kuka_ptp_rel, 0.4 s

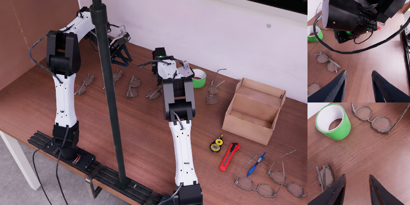R joints 38 137 118 -50 31 69, 479 23 98, 56 -21 -80, -55 -82 -17, 37. L joints 15 112 105 -93 55 89, 360 206 252, 11 -82 -56, -94 -26 20, 39. Camera -430 -374 1021, 60 35 -72, 50 -87 0

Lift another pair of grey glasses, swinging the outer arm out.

R: PTP_REL {A1 1.46, A2 -0.15, A3 2.38, A4 -0.84, A5 -10.19, A6 -2.48}
R: GRIP(35.8)
L: PTP_REL {A1 2.25, A2 0.28, A3 0.37, A4 -0.46, A5 0.10, A6 0.10}
L: GRIP(39.7)
